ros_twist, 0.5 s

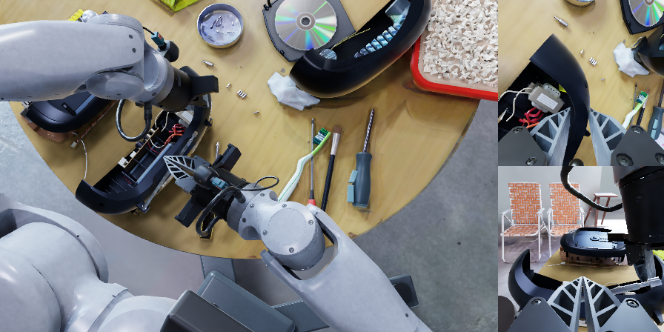R 217 233 151, 4 93 -36, 100 -5 -1, 0. L 327 250 101, 22 -30 -93, 54 -75 38, 18. Camera 105 10 1080, 18 12 -98, 54 -84 0

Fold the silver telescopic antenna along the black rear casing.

right_twist: {linear: {x: 0.052, y: -0.014, z: -0.077}, angular: {x: 0.02, y: -0.01, z: 0.00}}
right_gripper: {position: 0.000}
left_twist: {linear: {x: -0.001, y: 0.000, z: 0.000}, angular: {x: 0.00, y: 0.00, z: 0.00}}
left_gripper: {position: 0.000}
